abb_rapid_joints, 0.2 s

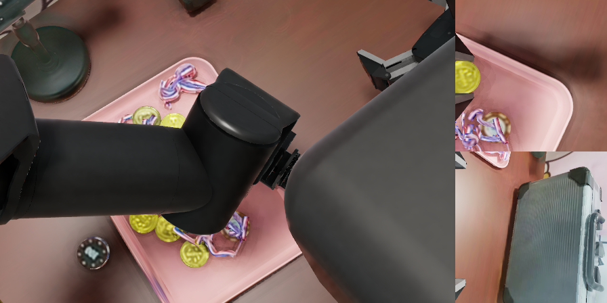R joints 57 -10 -3 -141 -7 28 4, 260 -224 148, 80 15 -58, 17 -99 -1, 107. L joints -80 6 -136 -111 1 38 -40, 233 2 35, 0 0 -100, -33 94 0, 35. Camera 132 101 946, 14 -11 -98, -60 -80 0
T_ROB_R: MoveAbsJ [56.5,-10.1,-3.0,-140.9,-6.7,27.8,4.3], vmax, fine, tool0;
T_ROB_R: g_MoveTo 106.6;
T_ROB_L: MoveAbsJ [-79.7,6.4,-136.4,-110.6,1.3,38.4,-40.0], vmax, fine, tool0;
T_ROB_L: g_MoveTo 35.4;

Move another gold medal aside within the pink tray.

T_ROB_L: MoveAbsJ [-78.4,6.9,-136.2,-109.5,0.7,38.0,-40.1], vmax, fine, tool0;
T_ROB_L: g_MoveTo 24.8;
